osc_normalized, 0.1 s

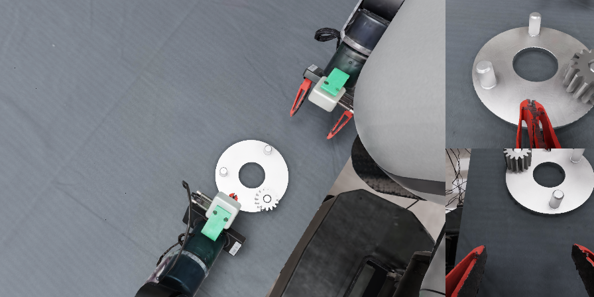R 185 -131 66, 1 72 -70, 100 -5 -3, 68. L 234 66 17, 1 -87 -50, -100 0 -2, 0. Camera 200 150 708, 14 -22 -96, -84 -54 0

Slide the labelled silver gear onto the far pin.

[-0.005, -0.130, 0.037, -0.001, -0.009, -0.053, -0.38, 0.000, 0.000, 0.000, 0.007, 0.000, 0.002, 1.00]
